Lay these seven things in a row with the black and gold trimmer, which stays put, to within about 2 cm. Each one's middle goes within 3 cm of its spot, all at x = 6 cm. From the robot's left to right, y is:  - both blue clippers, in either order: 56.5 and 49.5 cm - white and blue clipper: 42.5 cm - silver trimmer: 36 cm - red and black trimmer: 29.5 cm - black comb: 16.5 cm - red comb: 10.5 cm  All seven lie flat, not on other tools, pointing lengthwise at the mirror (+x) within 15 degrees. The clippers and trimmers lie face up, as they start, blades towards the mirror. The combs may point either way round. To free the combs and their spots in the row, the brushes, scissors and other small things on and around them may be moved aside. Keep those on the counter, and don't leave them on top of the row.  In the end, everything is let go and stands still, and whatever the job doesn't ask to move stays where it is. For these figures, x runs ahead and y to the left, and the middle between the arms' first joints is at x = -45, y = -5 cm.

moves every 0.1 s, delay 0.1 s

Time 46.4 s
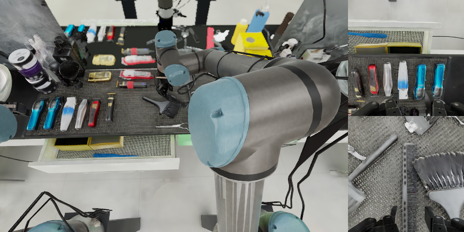C561 R496684385500600500442500418046 L376631326499594534400500496046

R513507479
R514502479
R512500487
R509500494
R508501503
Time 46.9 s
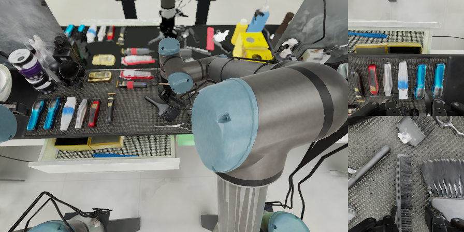C561 R500687379500600500441500419046 L376631326499594534400500496046

R507502510
R505503510
R503503509
R502503506
R501502503
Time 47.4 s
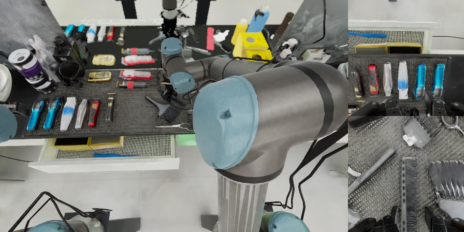C561 R501687381500600500441500419046 L376631326499594534400500496046

R500501502500500500460
R500501501500499500460
R500500501500499500460
hold
R500500500500499500468
